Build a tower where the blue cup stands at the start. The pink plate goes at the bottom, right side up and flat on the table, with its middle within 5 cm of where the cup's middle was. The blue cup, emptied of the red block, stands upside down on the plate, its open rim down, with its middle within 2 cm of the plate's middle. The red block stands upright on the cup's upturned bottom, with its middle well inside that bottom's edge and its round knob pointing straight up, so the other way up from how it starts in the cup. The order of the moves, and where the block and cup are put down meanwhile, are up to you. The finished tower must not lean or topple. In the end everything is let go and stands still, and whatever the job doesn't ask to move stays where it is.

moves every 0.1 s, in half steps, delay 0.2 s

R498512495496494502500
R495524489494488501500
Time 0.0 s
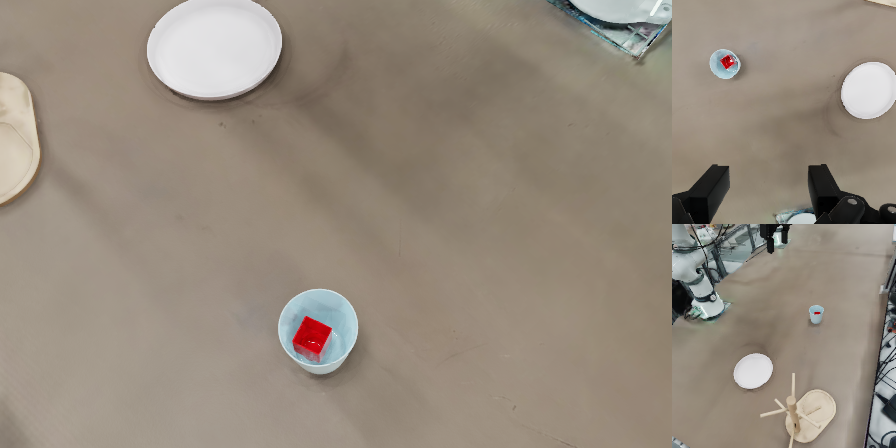C563 R494552338510599509449498586063e575498409

R488558473484472503500
R484588459475458502500
R485614450468446501500
R486628449464438503500
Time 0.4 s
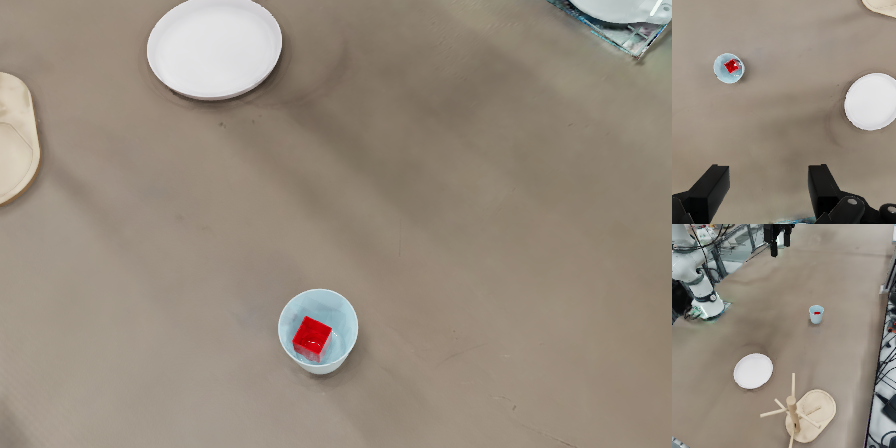C563 R492557334508600505443500582063e575498409

R485632452462434504500
R485632452460432504500
R484632448460432504500
R480632445460432504500
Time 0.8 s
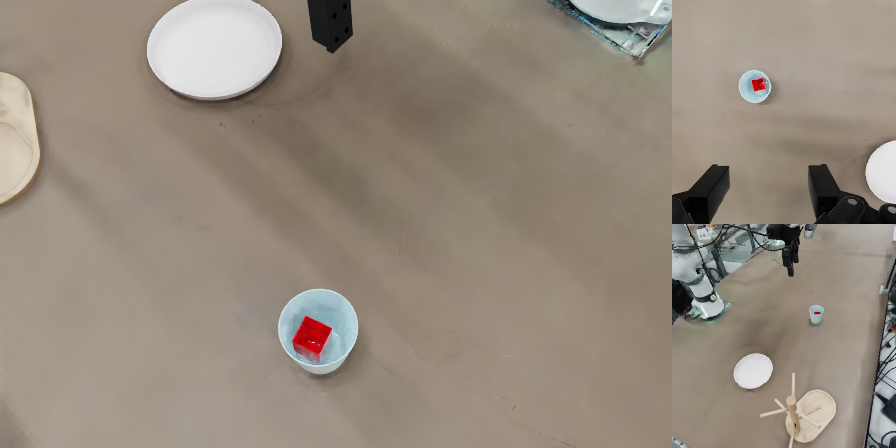C563 R488576324507599491420512559063e574498409

R476634441460432504500
R472634436459432505500
R470628437461436506495
R468620438463440505495
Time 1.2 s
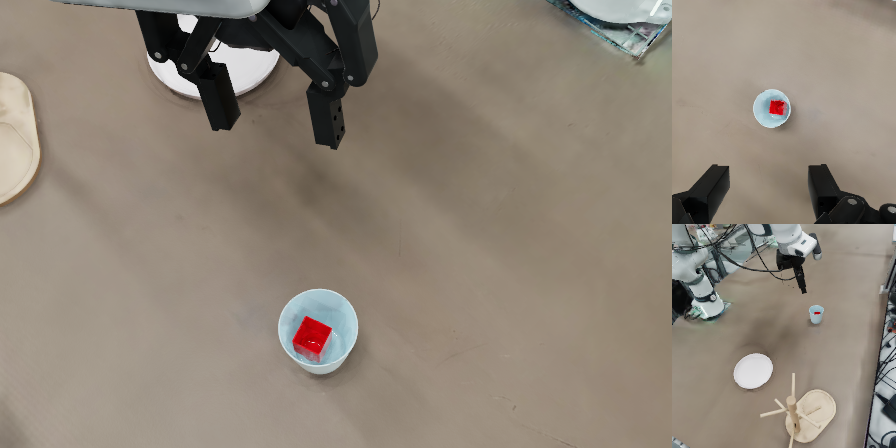C563 R486597316513596475405519525063e570501406

R470606441466444506484
R469594439467448506488
R470576441471456504478
R469564446474464505486
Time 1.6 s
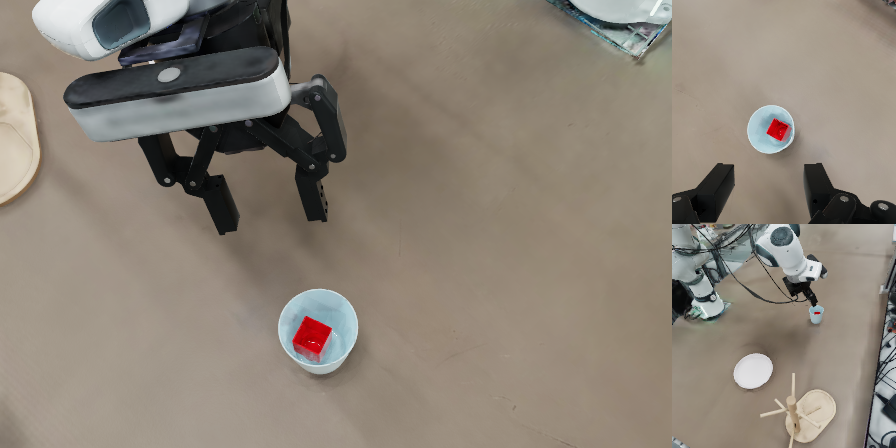C563 R484617309521591464402519492053e560507401

R477562447480474504484
R486564447482480504489
R491552454487488501500
R493538459490494502500
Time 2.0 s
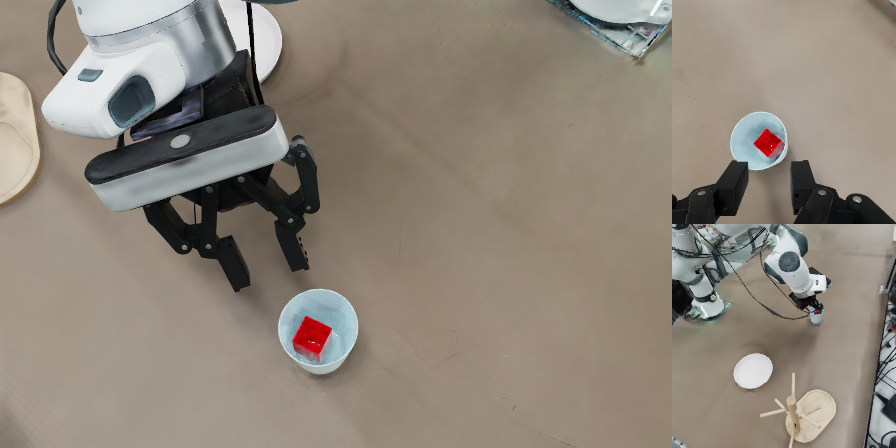C563 R482629304527587459405516473032e551514396

R489516470492496501500
R488500477493498503500
R486492484493500503500
R487490486495500502500
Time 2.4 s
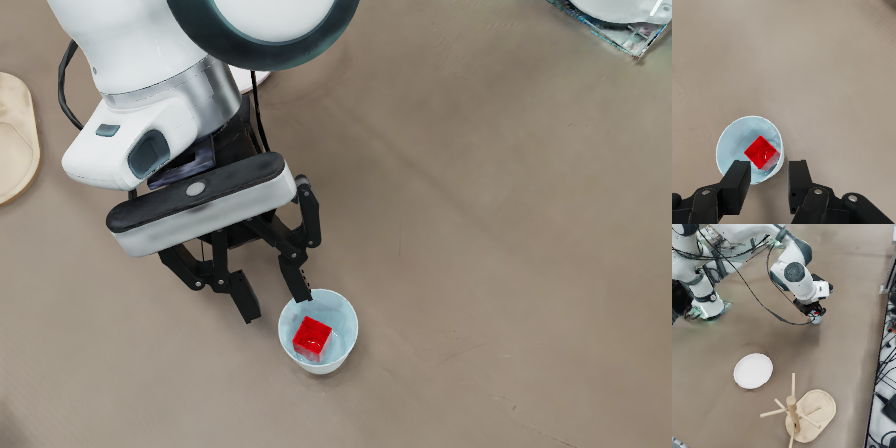C563 R483636300528587459406516469030e548519394

R488492488494500501500
R491492489
R491492489
R491494489
R491494489
R491494489
R491494489
R491494489
R491494491
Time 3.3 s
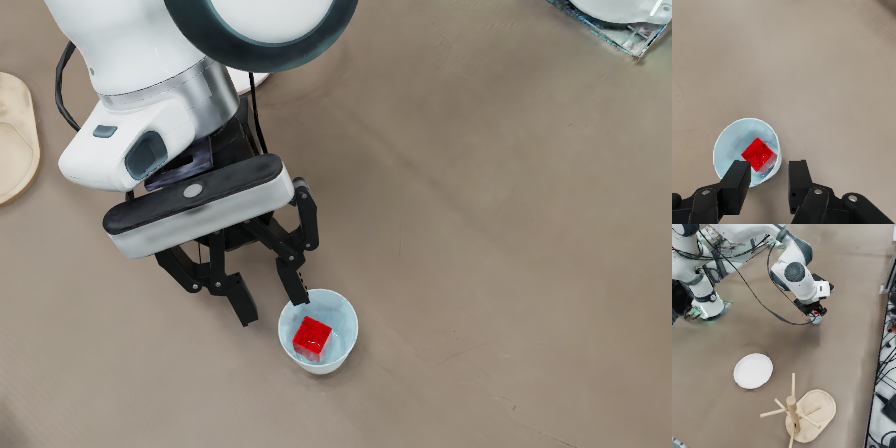C563 R483635299528586458406515469030e548519394

R495498493
R497500497
hold
hold
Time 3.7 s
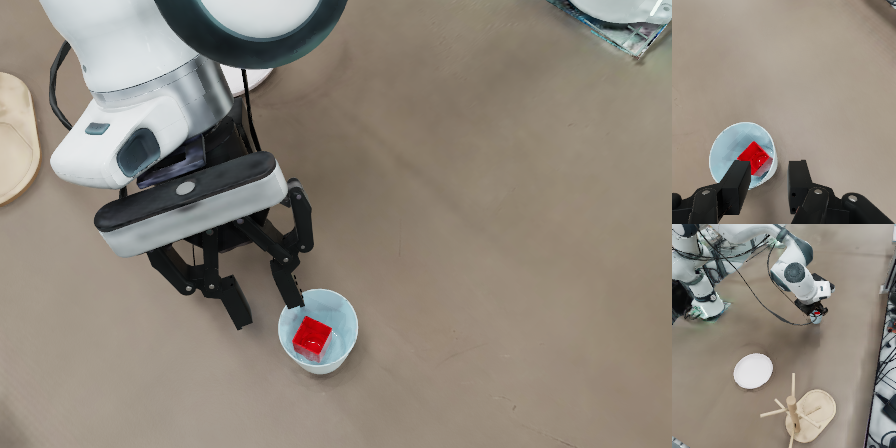C563 R481635298528586456406514469030e547519394

hold
R504506494
R507514490
R510530483
R511546475
R510548474
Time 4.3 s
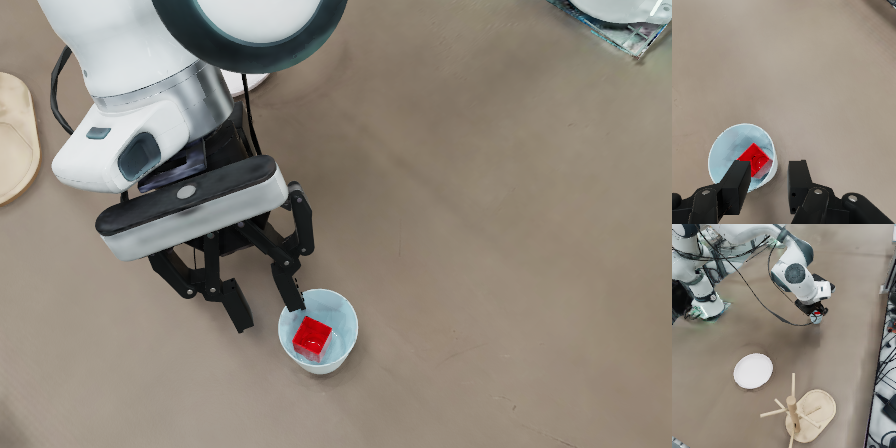C563 R482636297528585456406515469030e546520393

R510548474
R506534480
R504522483
R500510489
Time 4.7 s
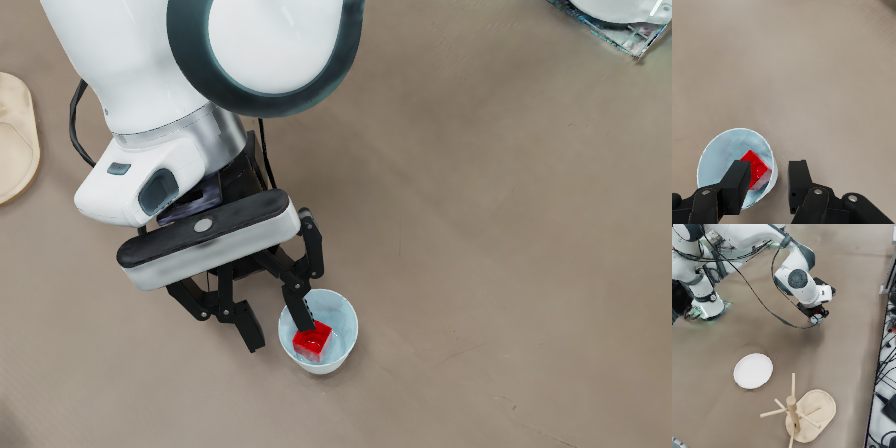C563 R484642294529585456406515469030e545523391

R499504492
R498502495502500504469
R498502496502500504469
R501502497502500504472
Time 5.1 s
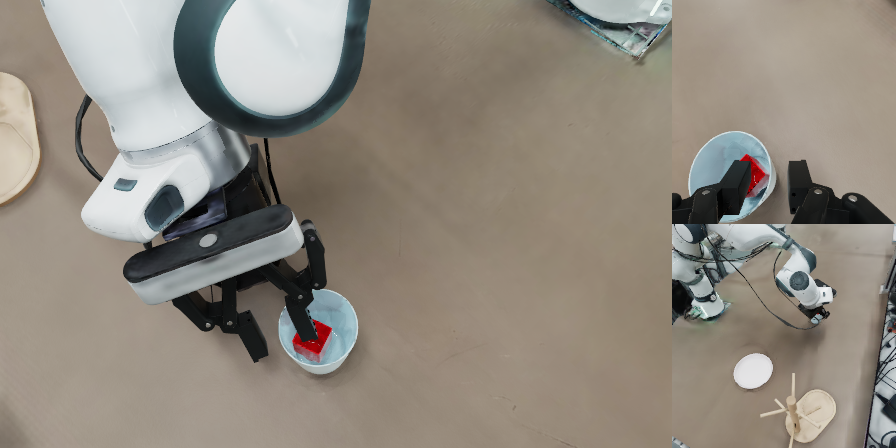C563 R484644293529585456406515469029e544524390

R500502500501500502479
R501502502503500501486
R501502502503500501493
hold
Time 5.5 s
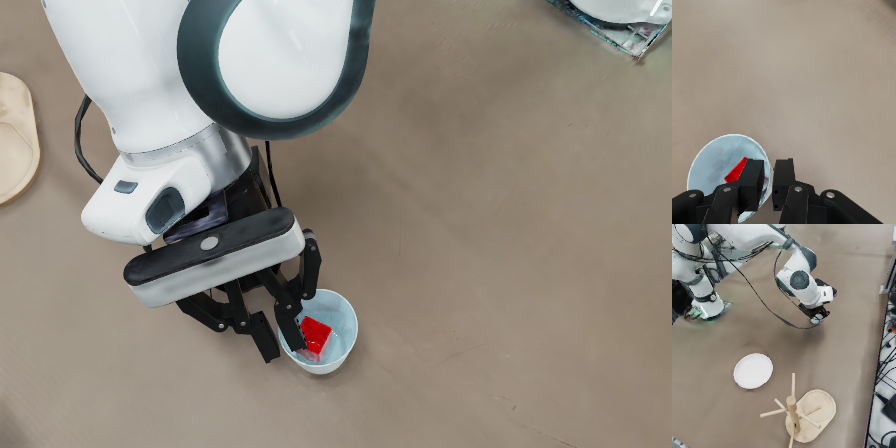C563 R484644292528585456406515468006e544524390

hold
hold
hold
R499504503
R500504504
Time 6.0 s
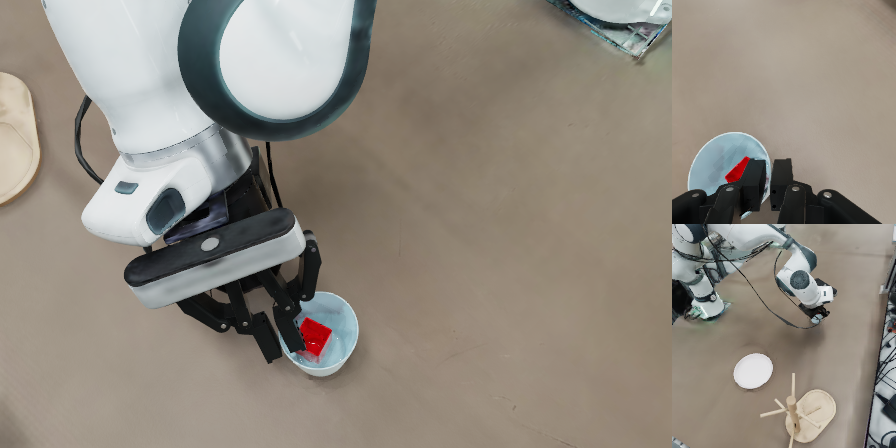C563 R484644292528585456406514468004e544524390

R500504504
R500504504
R500504504
R500504504
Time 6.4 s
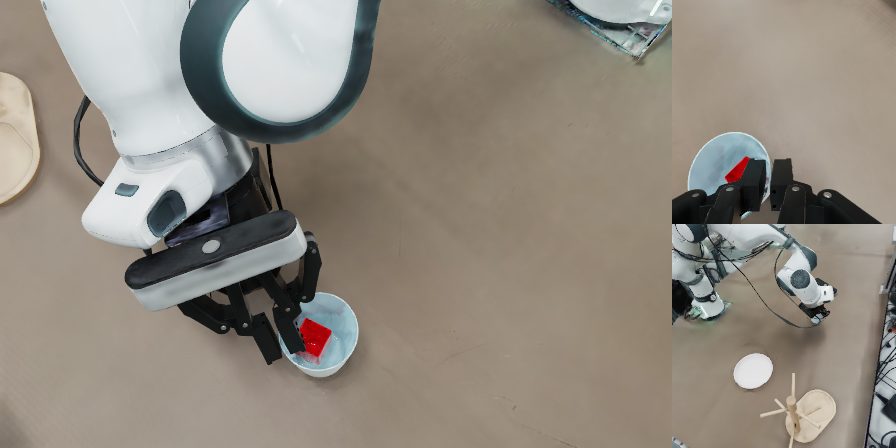C563 R484644292528585456406514468004e545524390

R500504504
R500504504
R500504504
R500504504
R500502504
R500492504
R502480504
R510464513509498505496
R520448522517494510496
R540450537530488519496
R559456550542484525496
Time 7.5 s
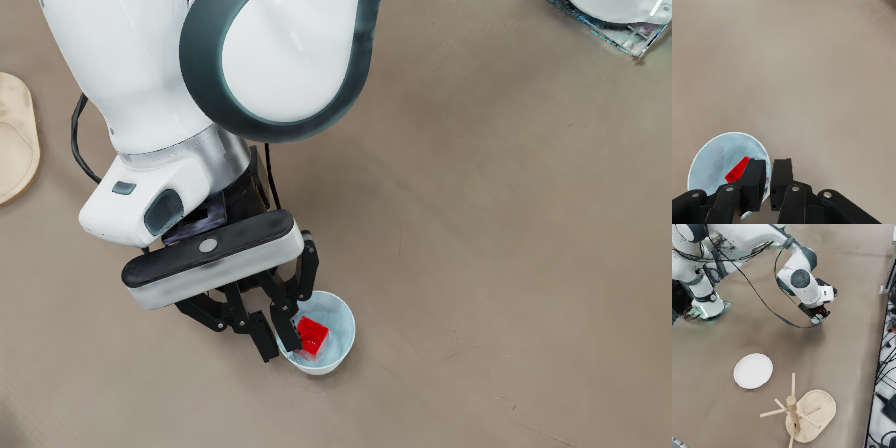C563 R483644293526587458406513469004e546524389

R578470564550482530496
R586482576557482534496
R586490582557482536496
R582492586557480536496
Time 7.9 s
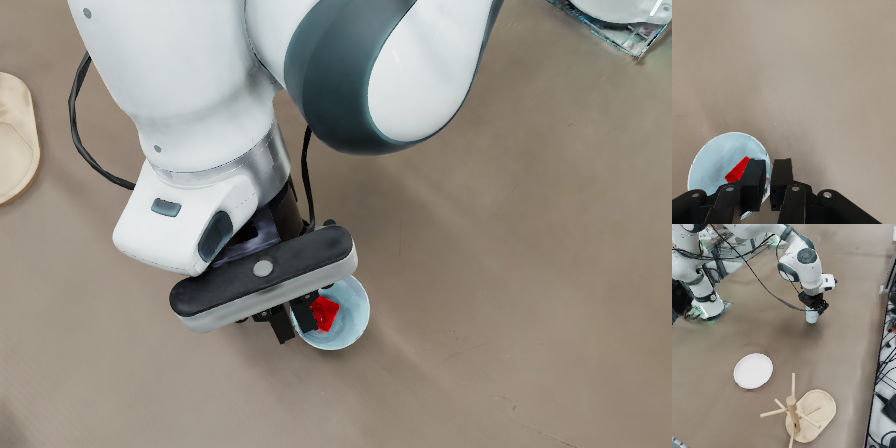C563 R489641297517596479407508463004e554519387

R579492590557480536496
R577492591558482538496
R573490590557482536496
R571490587557482536496
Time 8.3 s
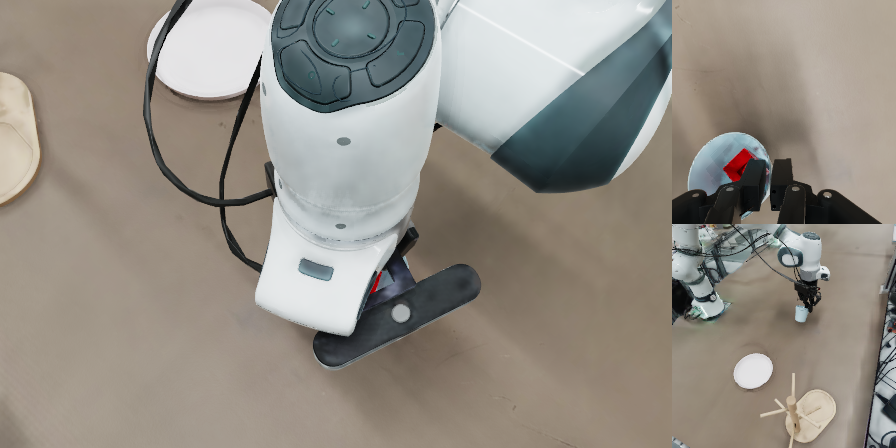C563 R499643307497600510411502454004e566514383

R564488581552484534496
R557486575549484533496
R555488574549484533496
R555490574550484535496
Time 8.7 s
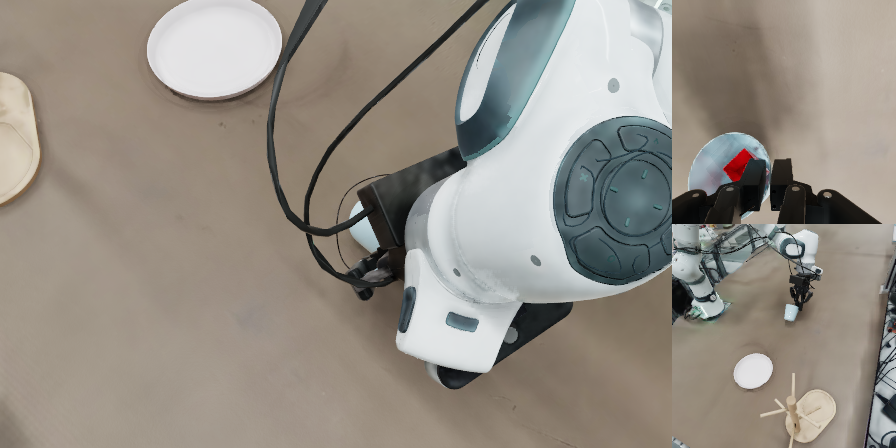C563 R510644317477590536416501445004e575513379

R548496564547486532496
R542500556542486530496
R528510544535488524496
R519518538529492520496
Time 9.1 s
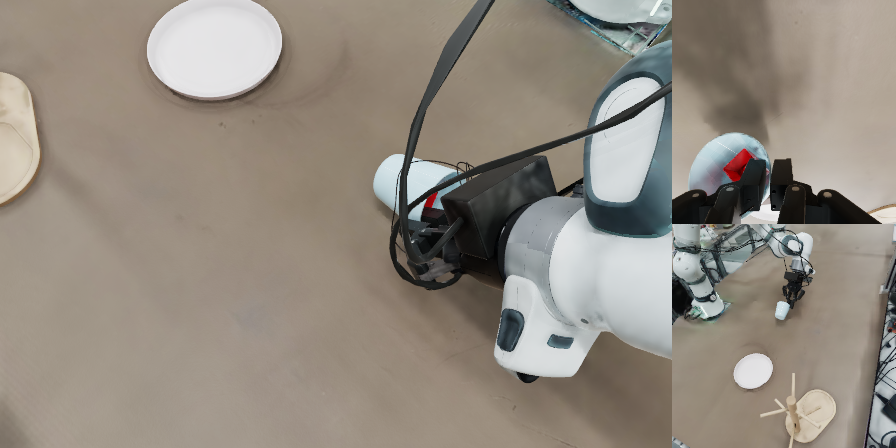C563 R518644326460575553421502439004e582515375

R508534529519496513496
R500546520513498510496
R494536511507500506496
R493526503
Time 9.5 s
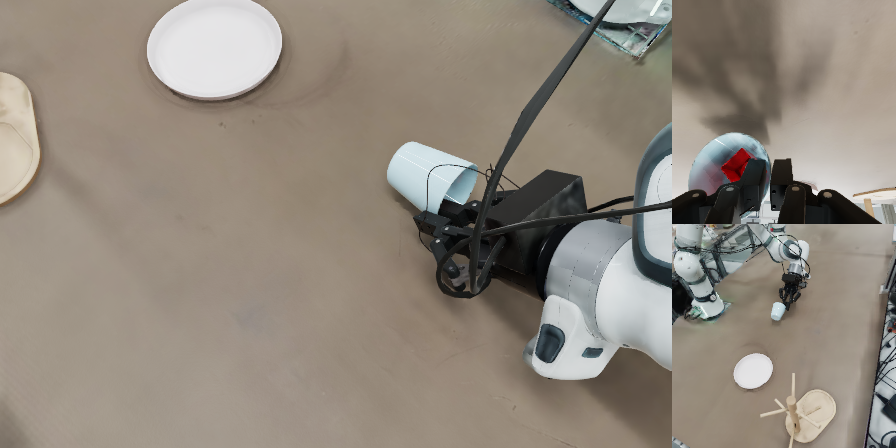C563 R522649331452564560424504435004e585519369

R494514496
R497506493
R497500493499498503522
R498498495498498501522
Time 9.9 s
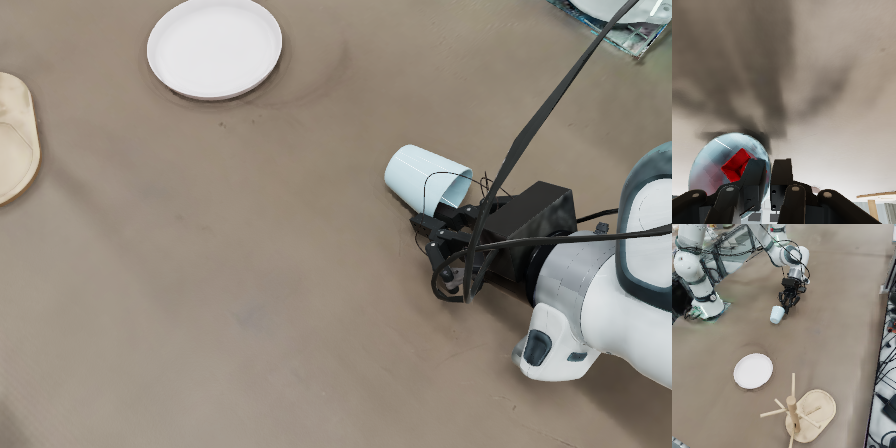C563 R522654332451561562423504436004e585522366

R498498496498498501520
R499500498498498501514
R499500498498498501507
hold
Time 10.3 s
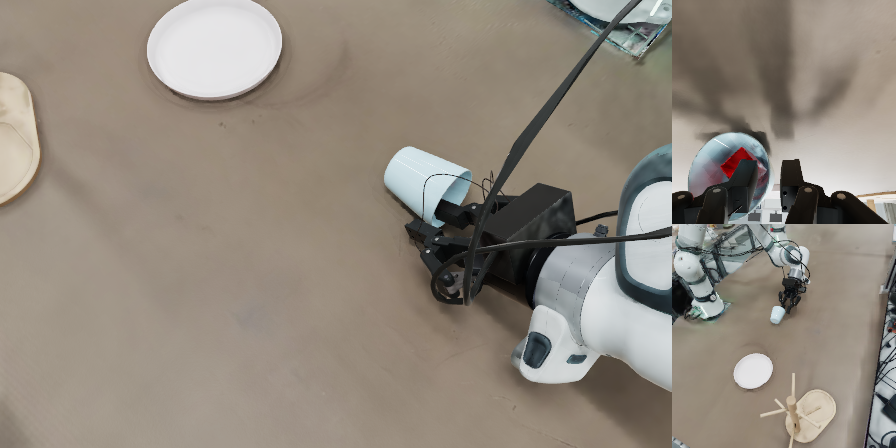C563 R522654332451561562423504436022e585523366

hold
hold
hold
hold
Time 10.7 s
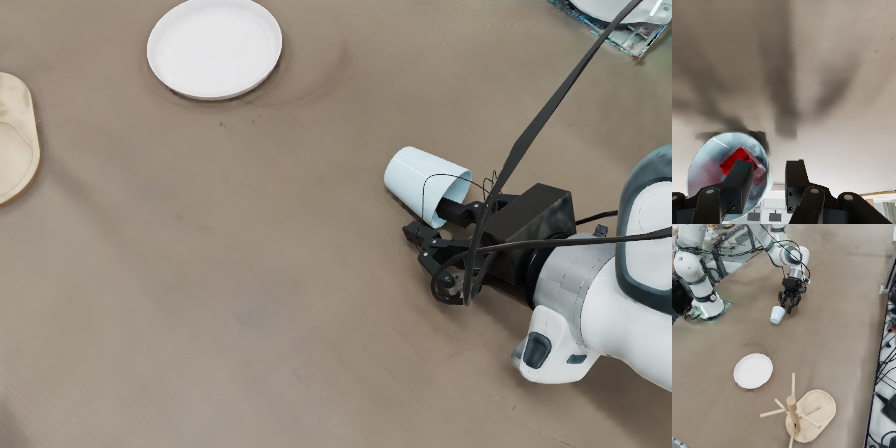C563 R521654332451561562424504436026e585523366

R504500500
R503500503
hold
R502498504
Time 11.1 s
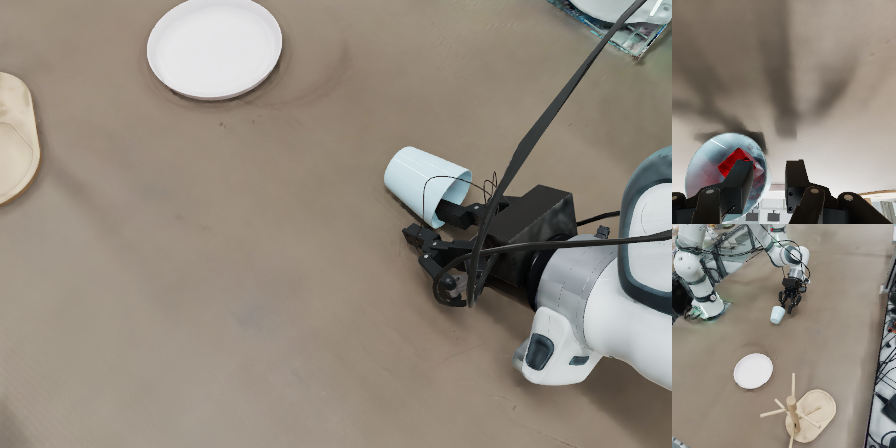C563 R522654331450561561424503435026e585523366

hold
hold
hold
R502498504
R501498502
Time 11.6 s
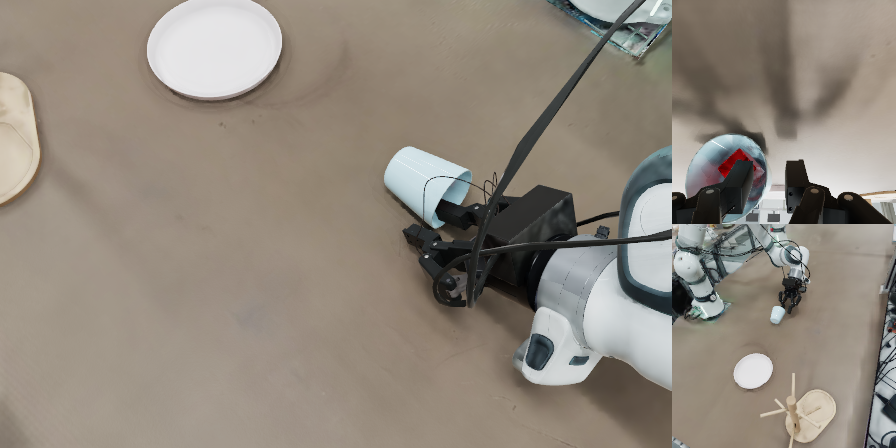C563 R522654331450561561424503435026e585523366

R501496502
R501496502
R501496502
R501496502
R501496502
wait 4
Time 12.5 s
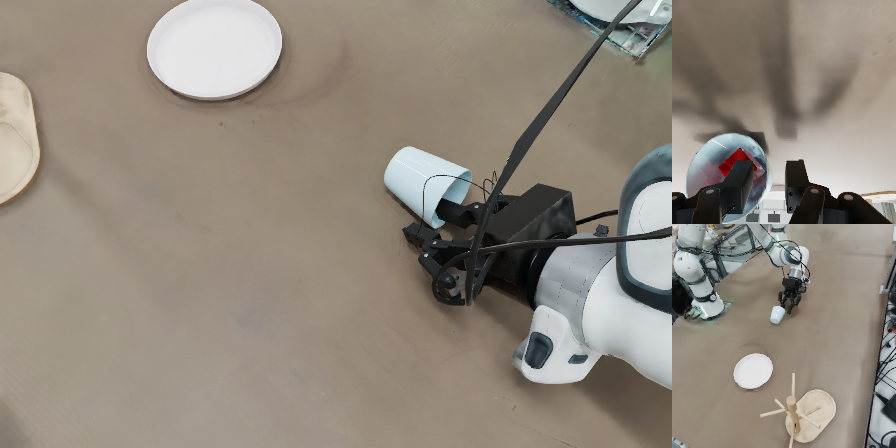C563 R522654332450561561424503435026e585522366

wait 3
R508498492
R514494487
R533472470
R548452455
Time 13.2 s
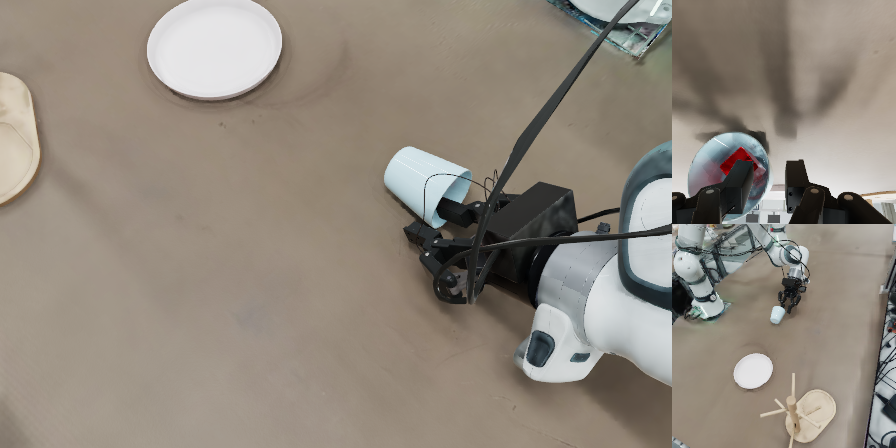C563 R522654331450562561424503435026e585522367

R539410465497510503500
R529378481491520504500
R490394526478540505500
R455420566467556506500
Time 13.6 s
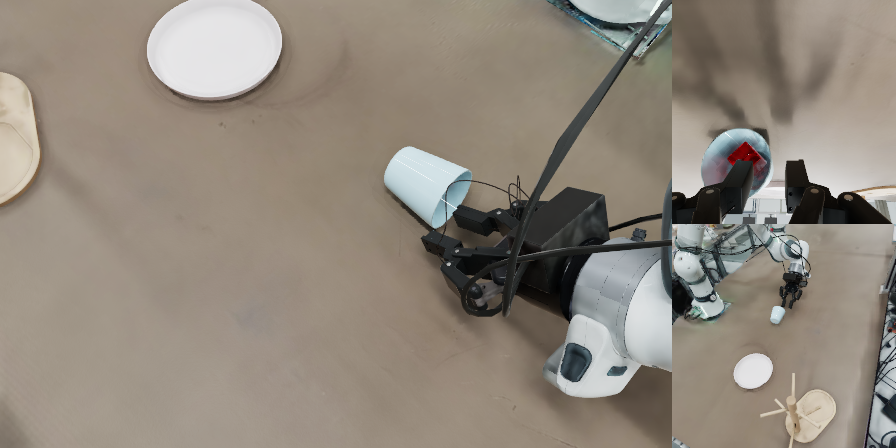C563 R526647326450563559424501435026e586519369

R431458596463564505500
R423488608460566504500
R427506607459566505500
R433512602457566506500
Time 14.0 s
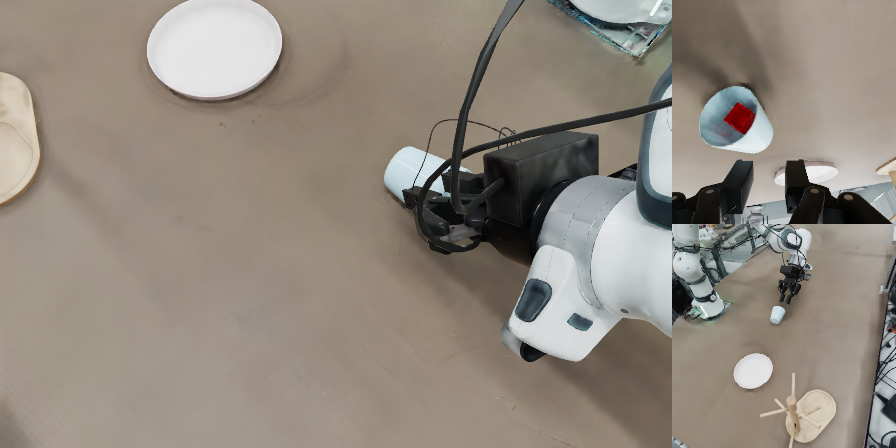C563 R518635333461570560411488456026e583511379

R436510594455564507500
R437508589455564507500
R436508587453564508500
R433510586453564508500
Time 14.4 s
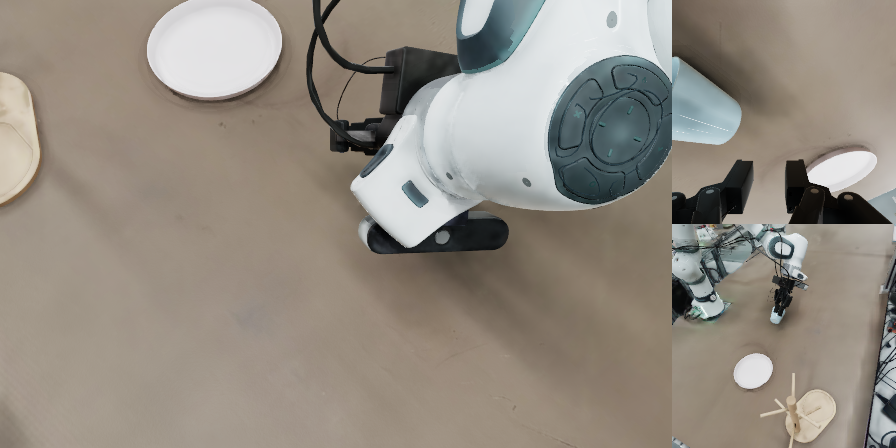C563 R504636349476581554403477490026e577506389

R429516588453566508500
R427520587451566508500
R429522582456564509500
R431522576458560508500
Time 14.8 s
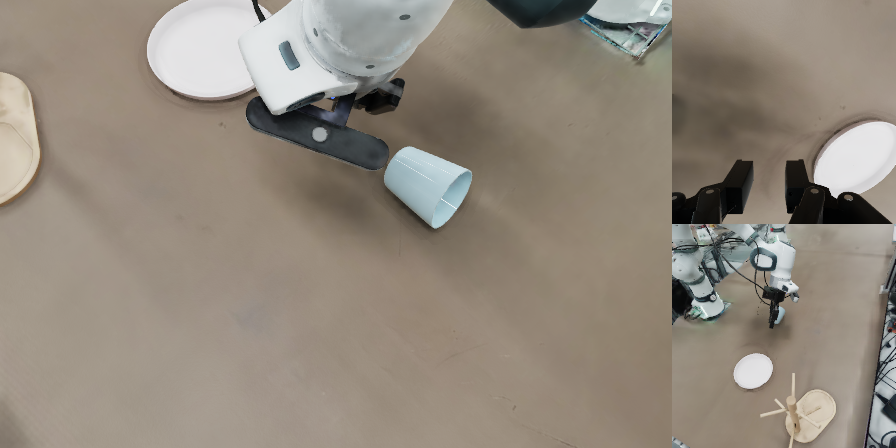C563 R491638363486591539407474527026e573502399

R439520564462554508500
R441518554466548506500
R451518543472538506495
R456520535477532503495
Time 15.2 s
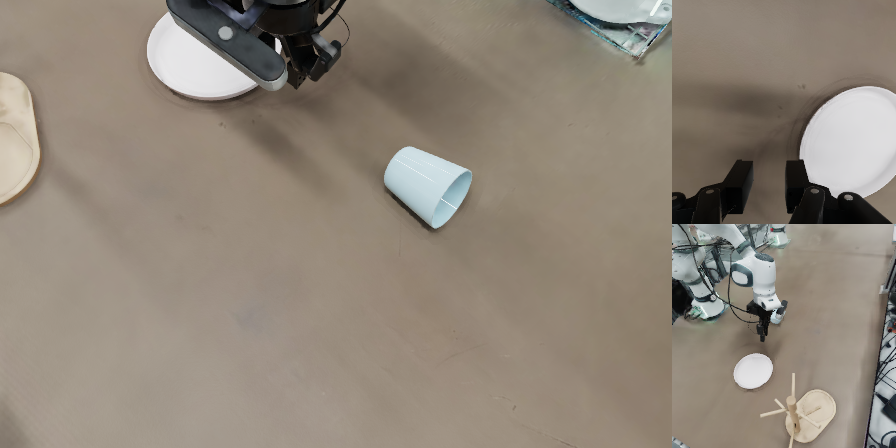C563 R479641377491597522422479559026e569501406

R465538524483520501495
R469556518487514501500
R474560511494506501500
R480558504
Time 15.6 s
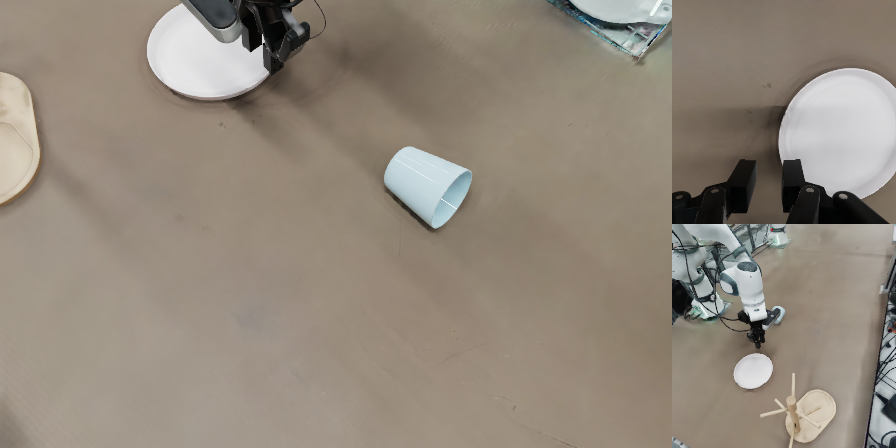C563 R474644383491599512434485574020e566501408

R483542496
R484526494
R484514494
R482508495
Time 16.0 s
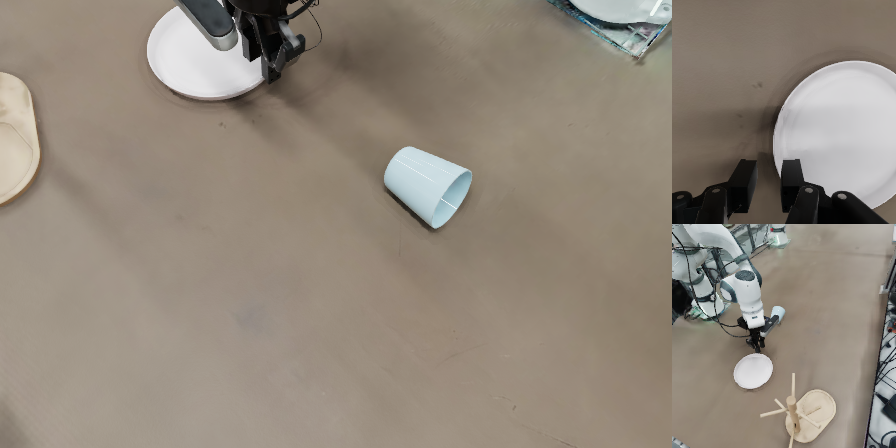C563 R473650385491599510437486576020e563504405

R483508496
R483508496
R484508498
R483508496
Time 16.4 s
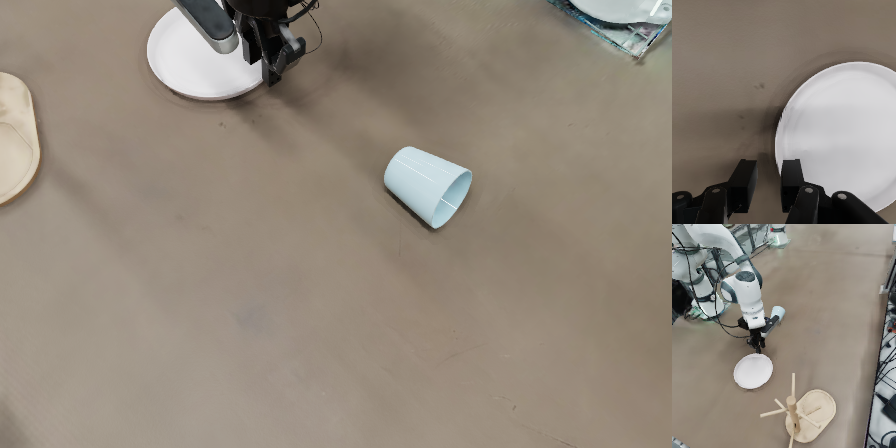C563 R473651385491599510436487576020e563504405

R483508496
R483508496
R484508498
R484508498
R487508499
R488506499
R490504498
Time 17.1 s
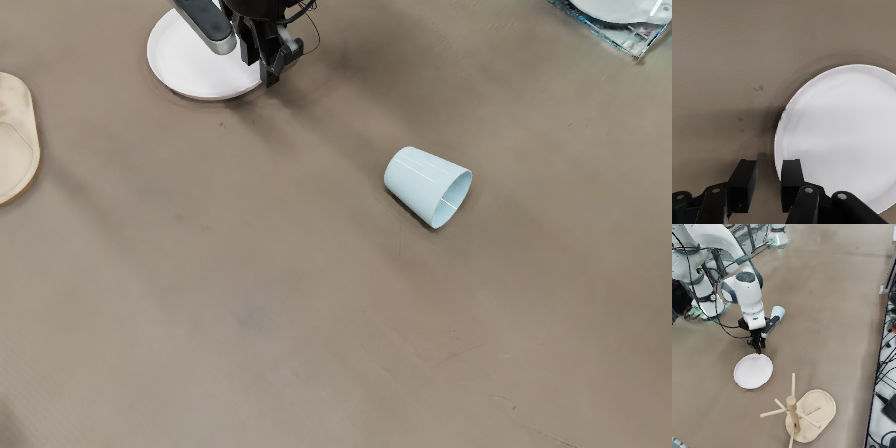C563 R472651384491599510436487576020e562504404

R490504498
R490504498
R491504500
R491504500
R493504499
R493504499
R493504499
R493504499
R493504499
R493504499
R493504499
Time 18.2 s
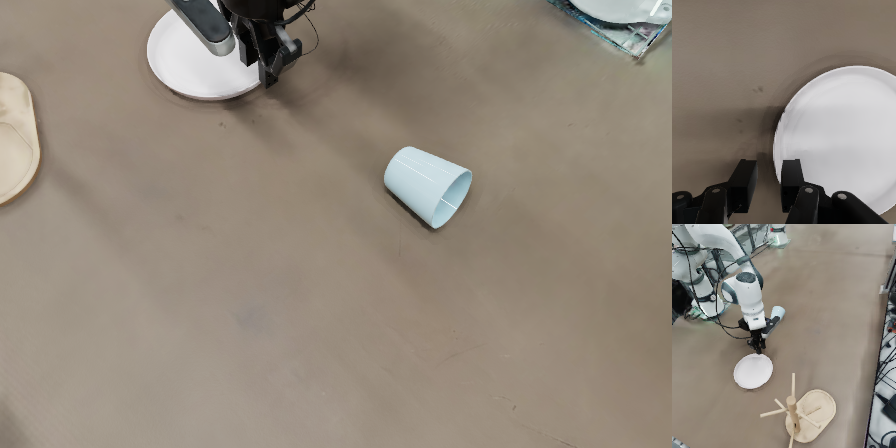C563 R472651384491599510436487575020e562505404

R496502500
R496508502
R499514503
R497528503
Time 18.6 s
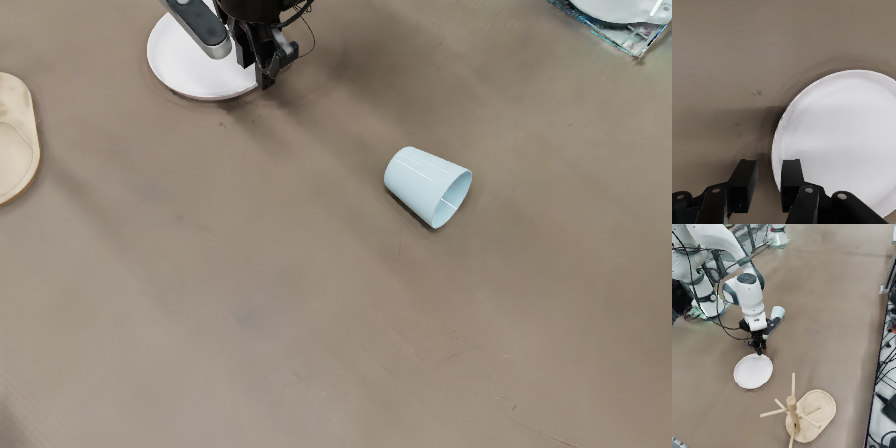C563 R471652384491599510435487575020e561505403

R493540505
R493544505
R492544506
R493534503
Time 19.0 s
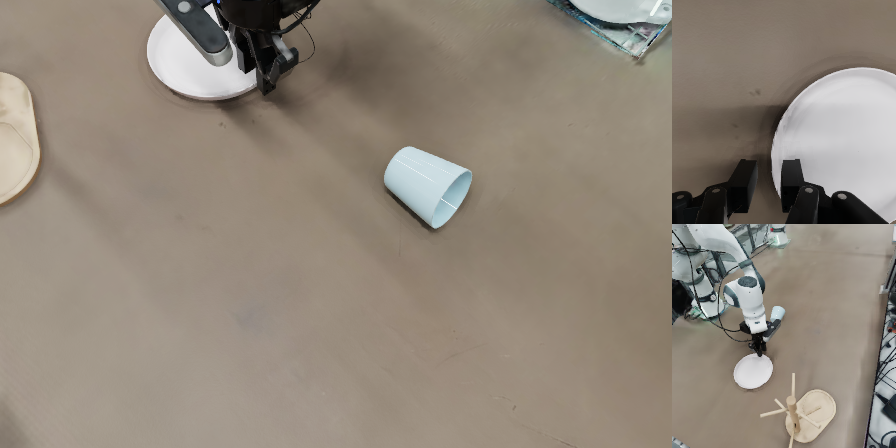C563 R471656385492599510435487575020e559507402

R494524501
R495510498
R497506497
R499506498500500500480
